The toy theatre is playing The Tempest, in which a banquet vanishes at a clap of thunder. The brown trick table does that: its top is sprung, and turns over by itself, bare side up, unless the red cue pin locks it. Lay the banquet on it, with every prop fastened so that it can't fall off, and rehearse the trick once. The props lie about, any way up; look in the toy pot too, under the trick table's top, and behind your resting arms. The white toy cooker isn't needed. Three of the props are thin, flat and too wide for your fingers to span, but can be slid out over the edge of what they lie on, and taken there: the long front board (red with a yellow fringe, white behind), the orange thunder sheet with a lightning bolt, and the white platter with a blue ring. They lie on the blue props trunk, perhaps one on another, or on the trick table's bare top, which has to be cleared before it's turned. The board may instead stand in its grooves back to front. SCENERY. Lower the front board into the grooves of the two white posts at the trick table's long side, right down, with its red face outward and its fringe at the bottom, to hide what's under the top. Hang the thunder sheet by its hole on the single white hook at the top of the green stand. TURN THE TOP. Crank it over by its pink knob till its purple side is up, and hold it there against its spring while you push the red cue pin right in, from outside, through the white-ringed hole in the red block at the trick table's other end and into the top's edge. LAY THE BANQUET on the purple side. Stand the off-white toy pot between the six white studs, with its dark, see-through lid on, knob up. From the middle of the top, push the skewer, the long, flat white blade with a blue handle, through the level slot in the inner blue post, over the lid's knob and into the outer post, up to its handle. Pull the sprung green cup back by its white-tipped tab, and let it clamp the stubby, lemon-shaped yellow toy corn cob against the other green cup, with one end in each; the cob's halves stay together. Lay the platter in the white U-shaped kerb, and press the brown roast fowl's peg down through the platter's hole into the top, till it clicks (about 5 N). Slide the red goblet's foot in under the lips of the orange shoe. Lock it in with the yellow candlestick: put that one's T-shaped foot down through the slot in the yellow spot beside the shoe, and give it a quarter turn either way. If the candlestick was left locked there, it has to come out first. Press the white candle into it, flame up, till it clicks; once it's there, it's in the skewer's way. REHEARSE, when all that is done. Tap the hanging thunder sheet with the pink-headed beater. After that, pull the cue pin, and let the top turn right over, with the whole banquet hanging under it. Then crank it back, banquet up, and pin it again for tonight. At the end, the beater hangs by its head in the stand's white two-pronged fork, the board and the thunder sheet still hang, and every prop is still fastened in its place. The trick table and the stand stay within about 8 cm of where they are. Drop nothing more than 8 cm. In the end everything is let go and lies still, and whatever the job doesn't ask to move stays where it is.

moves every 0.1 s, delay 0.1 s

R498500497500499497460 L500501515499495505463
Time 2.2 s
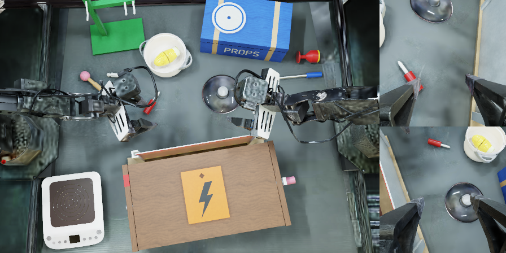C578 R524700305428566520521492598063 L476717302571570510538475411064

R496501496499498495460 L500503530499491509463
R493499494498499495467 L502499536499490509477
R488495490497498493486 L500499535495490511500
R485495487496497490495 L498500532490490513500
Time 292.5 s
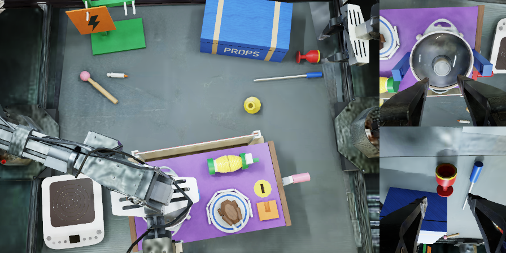C578 R590721347458591503507507401055 L487681248502599488401500485039

R502505497
R501505498
R501504498
R501504498
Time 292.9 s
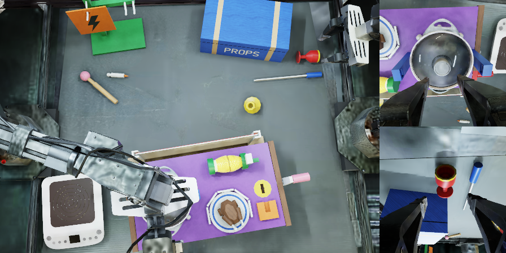C578 R591721347458591503506506400055 L487681248502599488401500485039

R501503498
hold
hold
hold
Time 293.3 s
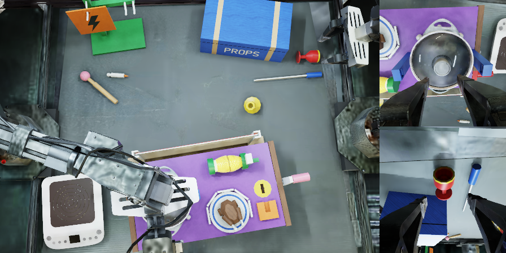C578 R591722347458591502505505400055 L487681248502599488401500485039

hold
R502501502499504500500
R504503503498509500500
R506504504497513501500
R504503503497510501500
R502502501498505501500
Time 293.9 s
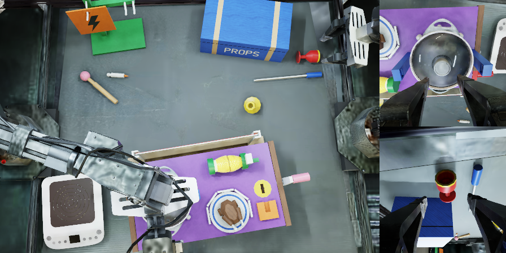C578 R592723348458591505495503400055 L487681248502599488401500485039

hold
hold
hold
hold
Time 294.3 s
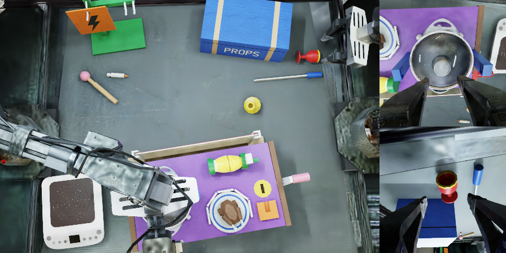C578 R592723348457590505492501400055 L487681248502599488401500485039

R497509499500495500500
R494515500500492499500
R492516499500491499500
R491513500500492500500
R492511501501494500500
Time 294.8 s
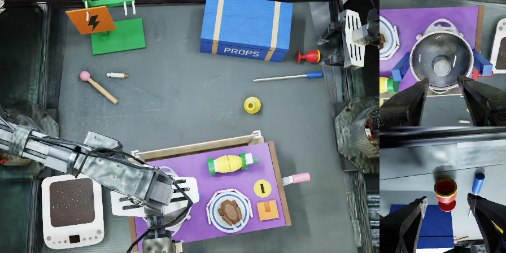C578 R591728347458591501499500400055 L487681248502599488401500485039

R493508503501495500500
R494506503501496500500
R495502503501497500500
R495503504502497500500
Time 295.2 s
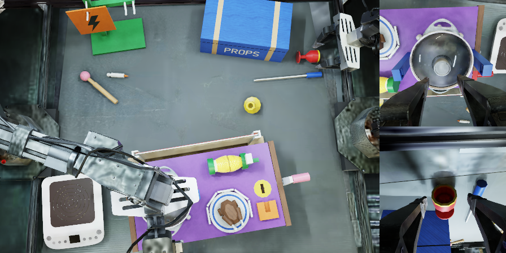C578 R590732347458591498503499400055 L487681248502599488401500485039

R494503505
R494505504
R495503503
R496500502
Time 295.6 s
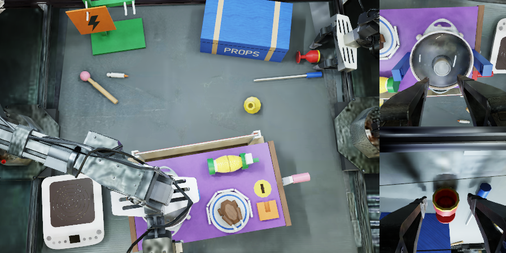C578 R589734347458591499504500400055 L487681248502599488401500485039

R497498501
R497498501
R497498502
R497498502
R498499502
R499499502
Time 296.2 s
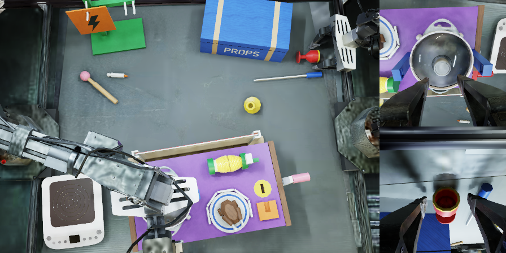C578 R588734347458591498505500400055 L487681248502599488401500485039

R499499502
R499499502
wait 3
R500499501500501500460
R500500500500501500460
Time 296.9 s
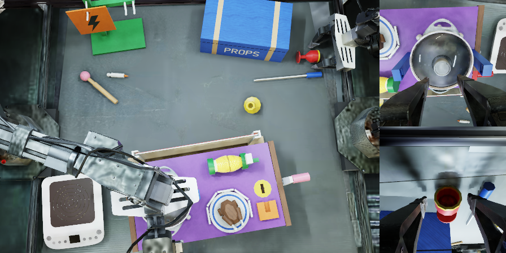C578 R588734348458591499506501400048 L487681248502599488401500485039

R500500500500500501460
R500500499500500500467
R501500499500500500467
R500500499499500500467
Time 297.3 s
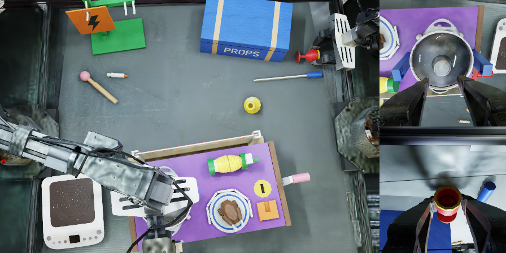C578 R588734348458591499506502400033 L487681248502599488401500485039

hold
hold
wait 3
R500485500
R500470499501500500490
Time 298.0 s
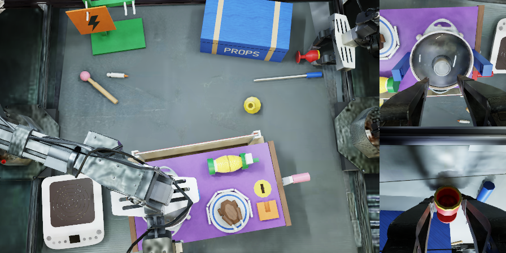C578 R588733348458591498505500400033 L487681248502599488401500485039

R496460498506495496490
R493460496510491493490
R488461492513486490490
R486461490514485489490
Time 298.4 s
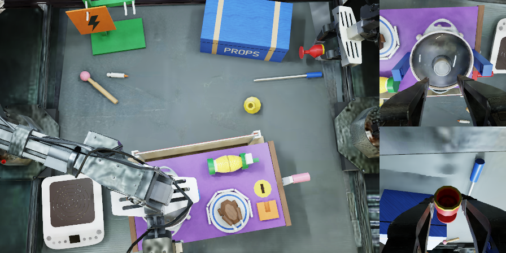C578 R587721346463593502510506401033 L487681248502599488401500485039

R486462490515485488490
R486463490515484488490
R486464489515484488490
R487466488515484488490
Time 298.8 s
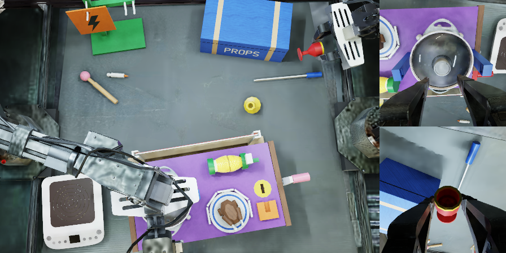C578 R582709342475596512529519406033 L487681248502599488401500485039

R486468485515484488490
R486469484516485488490
R485471482516485488490
R485472481516484488490
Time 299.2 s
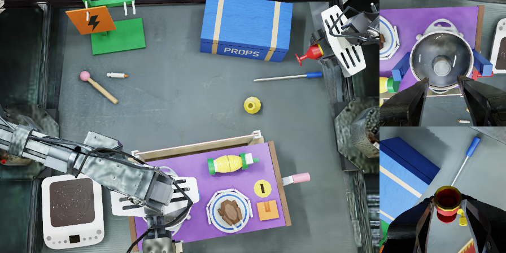C578 R576697334486595527550530419033 L487681248502599488401500485039

R484475479515484487490
R484476477515485487490
R483479474515485488490
R482482472516485487490
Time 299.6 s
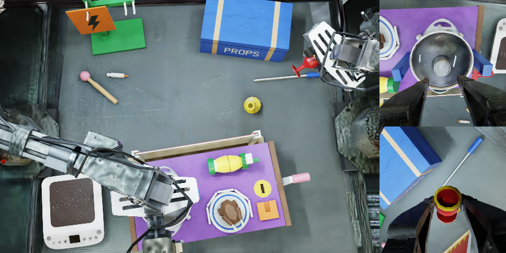C578 R571690326492591540566534433033 L487681248502599488401500485039

R482486470515485487490
R482489468515485487490
R487492479511490491490
R487494478511491492490
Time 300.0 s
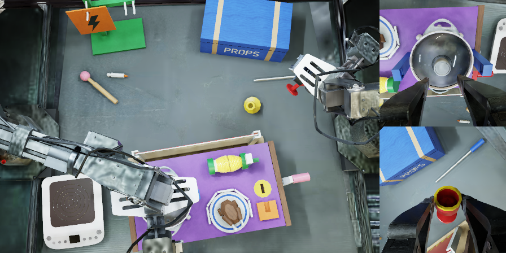C578 R565685313496584554583533455033 L487681248502599488401500485039

R486494475512491491490
R486495475510490492490
R486496473510490492490
R484497471511491491490
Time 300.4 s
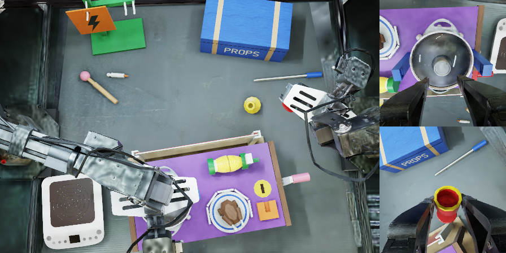C578 R561684304498578563589530466033 L487681248502599488401500485039

R485499470510491492490
R485499469511491492490
R484499468511491492490
R485500468511491492490
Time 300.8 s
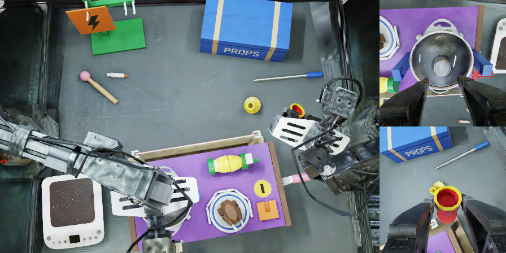C578 R557684294498571571595525478033 L487681248502599488401500485039

R485501466510490493490
R484501465511490493490
R484501465511490493490
R484502464510490492490
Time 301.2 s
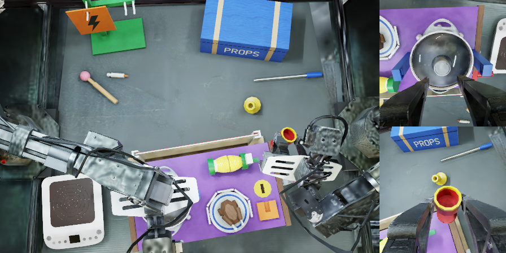C578 R553685281495562578598518492033 L487681248502599488401500485039

R484502464510490492490
R485502465510491493490
R489501476508494496490
R491500480506495497490
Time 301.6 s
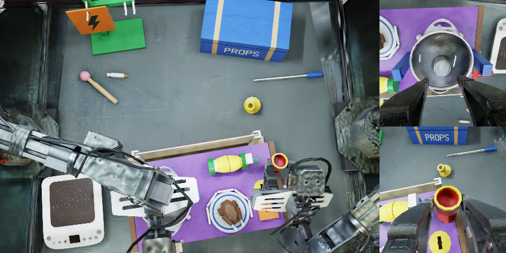C578 R548687268492554584600508505033 L487681248502599488401500485039

R491499482505495497490
R492499483505495497490
R493498485505495498490
R494497488504496498490
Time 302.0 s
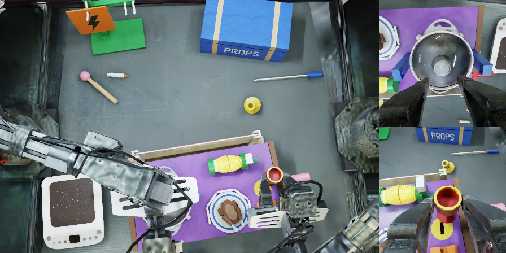C578 R545689262489550586599503510033 L487681248502599488401500485039

R495497491504497499490
R496497491503498499490
R496497492503498499490
R496497492503497500490
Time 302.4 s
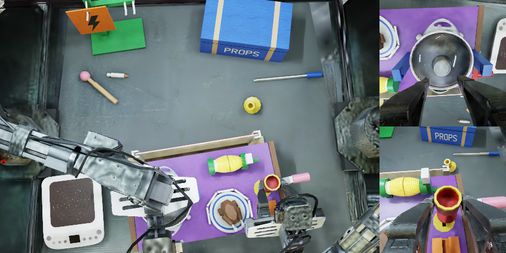C578 R544689258488547587599500513033 L487681248502599488401500485039

R496497493503497500490
R497496494
R498496497
R499495500
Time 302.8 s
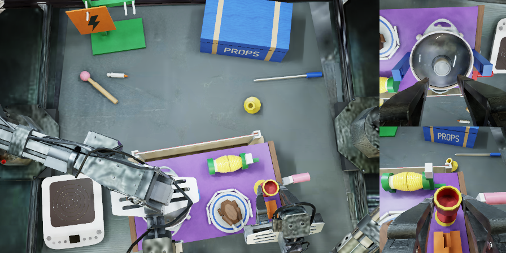C578 R543690256487546588599499516033 L487681248502599488401500485039

R499495500
R499495500
R500496500
R500498500
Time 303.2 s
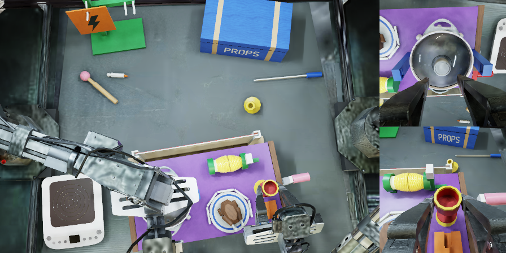C578 R543689256486545588599499516033 L487681248502599488401500485039

hold
R500498500
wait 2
R500503499
R500507499
R500510499
R500511498
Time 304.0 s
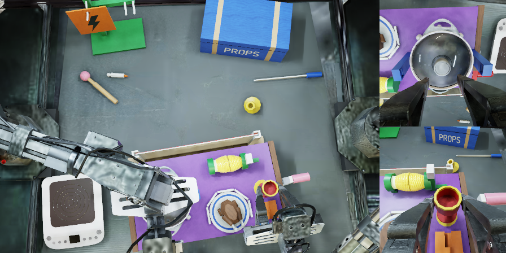C578 R543689256486545588599500516033 L487681248502599488401500485039

R501513499
R501514500
R501514500
R502512501
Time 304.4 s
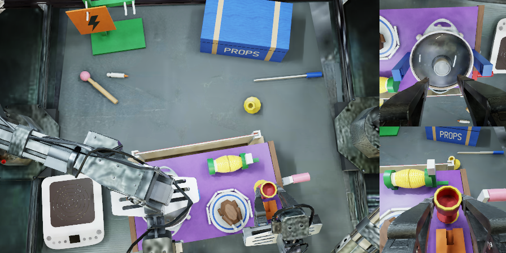C578 R543691255485546588599501516033 L487681248502599488401500485039

R502509501
R502506501
R502506501
R502506501
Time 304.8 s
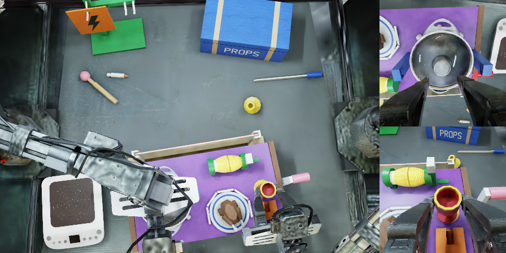C578 R543693255485546588599500516033 L487681248502599488401500485039

R502505501
R501503500
hold
hold
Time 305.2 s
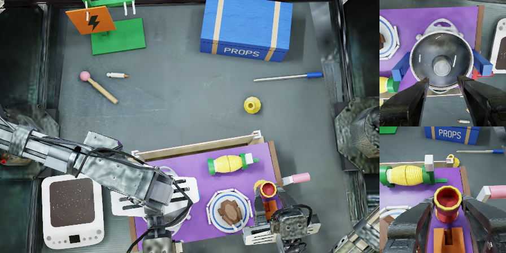C578 R543694255486545588599499516033 L487681248502599488401500485039

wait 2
R500501500
R500503500
R500505500
R500506500
R500505500
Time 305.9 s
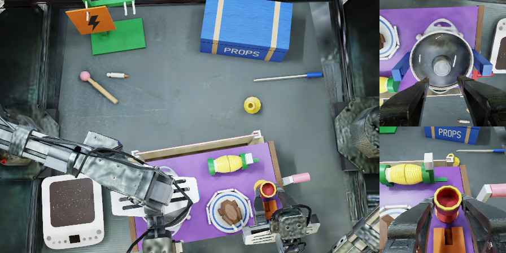C578 R543695255486545588599499516033 L487681248502599488401500485039

R500507500
R500500500
R500500500
R500500499
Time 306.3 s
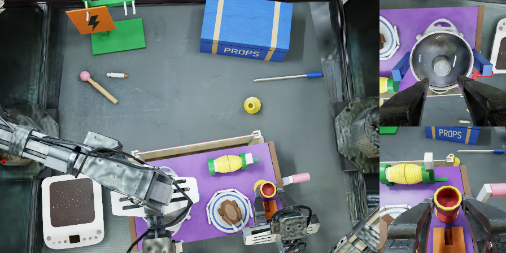C578 R543695255485544588599500517033 L487681248502599488401500485039

hold
R500501497
R500501494499500499490
R501501491
R501501489
R500501488
R501501488
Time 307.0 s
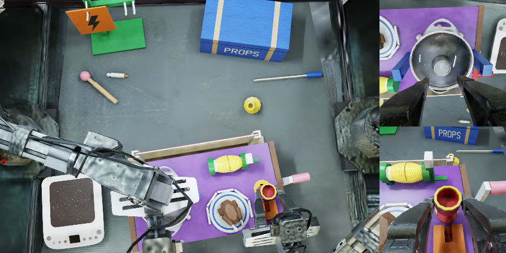C578 R543695254486544589599499516033 L487681248502599488401500485039

R501501487
R501501488
R501501488
R501501487
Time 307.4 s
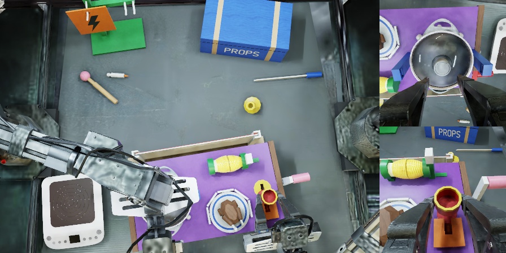C578 R544695251486543589599499516033 L487681248502599488401500485039

R501501488
R502501488
R501501487
R501501488
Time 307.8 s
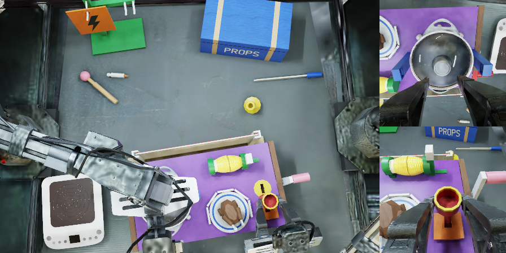C578 R544695249486543589599499516033 L487681248502599488401500485039

R501501487
R501501487
R501501488
R501501491
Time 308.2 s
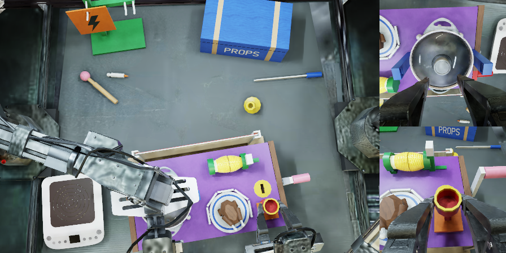C578 R544695246486543589599500516033 L487681248502599488401500485039

R501501493
R501501495
R501501495
R500501495
R500501495
R500501496
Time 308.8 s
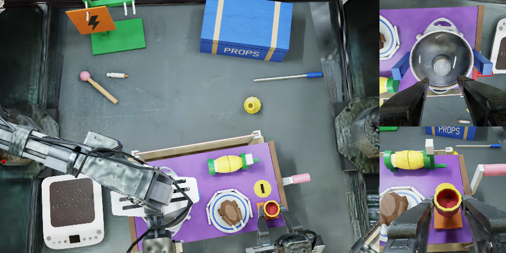C578 R544695245486544589599500516033 L487681248502599488401500485039

R500501497
R501501498
R501501498
hold
hold
hold
R500501498
hold
hold
R500500500
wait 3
R500500500500500500514
R500500500500500500513
R499500500500500500511
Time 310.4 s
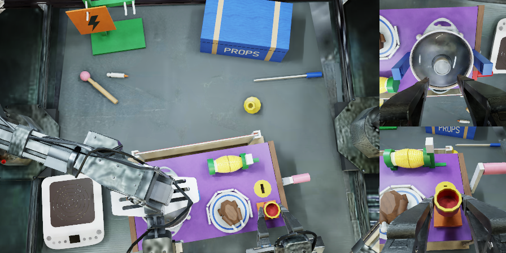C578 R545695244486545588599499516039 L487681248502599488401500485039

R498498503
R498497504
R498497503
R499498502
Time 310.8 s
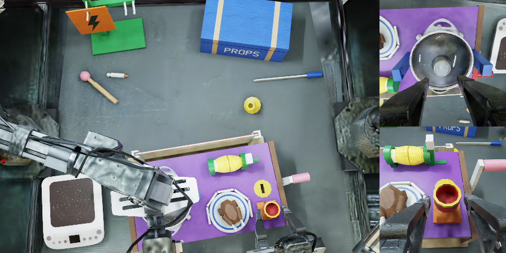C578 R545696244485545588599499517045 L487681248502599488401500485039

R499498502
R499498502
R500496496
R501494490
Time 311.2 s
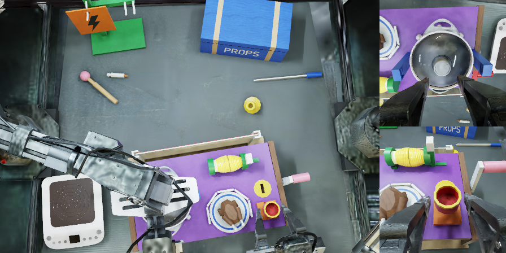C578 R545695244485545588599499517045 L487681248502599488401500485039

R502491481
R504489474
R503486492495499498500
R499485514490500496500
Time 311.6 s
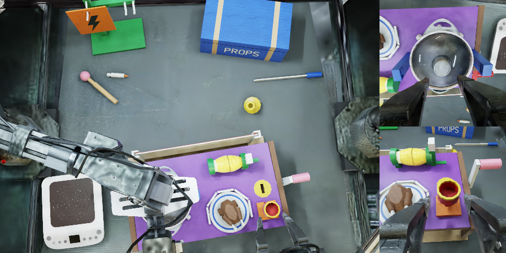C578 R545692239487545588599499516045 L487681248502599488401500485039

R496483529487501495500
R495482537485502496500
R496482539484502496500
R498484535484501497500
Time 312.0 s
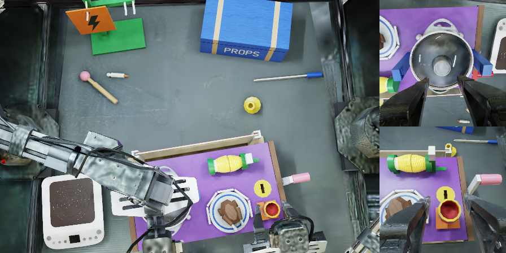C578 R543687248491558581599494516045 L487681248502599488401500485039

R498488536485502498500
R498492538485502499500
R497493538485503499500
R497498539486504499500
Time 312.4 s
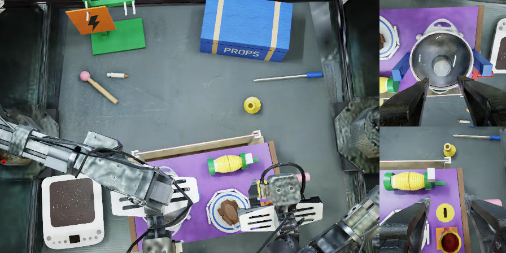C578 R541683261495571570599493514045 L487681248502599488401500485039

R497503539487504498500
R498506540487504498500
R500505526491503499500
R500509525493504499500
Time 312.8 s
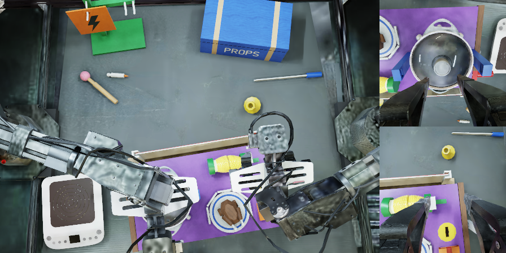C578 R539683275501581558599492510045 L487681248502599488401500485039

R501515526492503497500
R500519534491504496500
R500513525493504498500
R502517522494504498500
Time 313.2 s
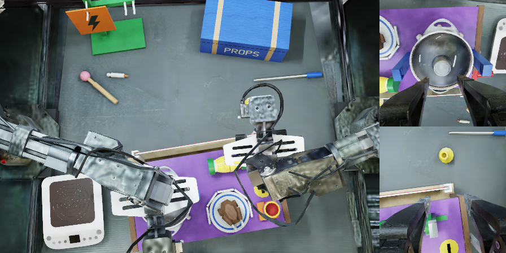C578 R538688285507586551599488506045 L487681248502599488401500485039

R502523521493503497500
R502528527492504495500
R502521521495504496500
R503526518495504495500
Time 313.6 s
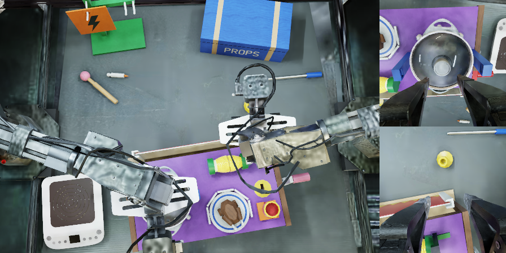C578 R538695295513589543599485502045 L487681248502599488401500485039

R503533517494503494500
R503536520493503493500
R503528516495503495500
R504525511495503496500
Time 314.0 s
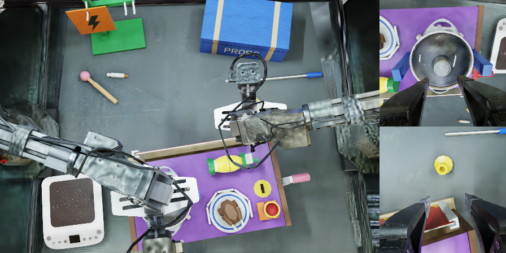C578 R538704301520591537598479500045 L487681248502599488401500485039

R503524508495502496500
R503524508495502496500
R503521507496501497500
R503517504497501497500
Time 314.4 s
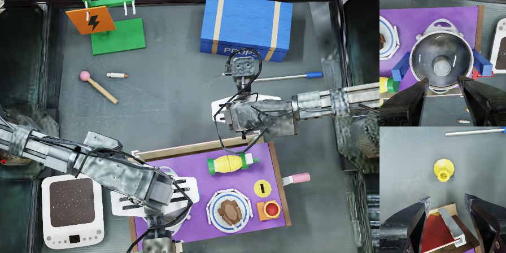C578 R538709304523592533597476499045 L487681248502599488401500485039

R503515503497501497500
R504514502497501497500
R503513503498501498500
R503513503498501498500
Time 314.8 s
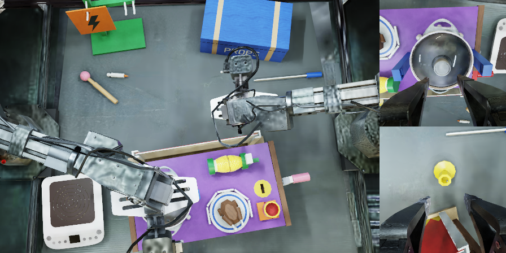C578 R538713306525592530597474499045 L487681248502599488401500485039

R503513503497501498500
R503511502498501498500
R504508500
R503506498
